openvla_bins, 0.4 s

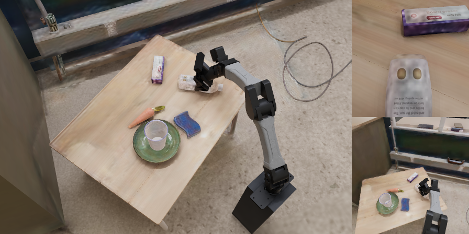R 104 -150 1576, -74 20 64, 19 -85 48, 51. Camera 1311, 0 -50 -87

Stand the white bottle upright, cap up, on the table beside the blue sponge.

127 123 117 129 127 124 104
